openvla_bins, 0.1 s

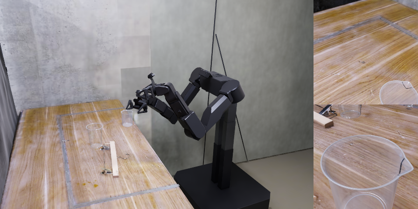R -160 39 1945, -56 50 -66, -81 -20 55, 99. L -94 -71 1745, -92 13 37, 31 -32 89, 99. Base. Camera 790, 0 -94 -34

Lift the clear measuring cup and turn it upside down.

124 133 123 128 128 127 253 128 128 128 128 128 128 253 128 128 128
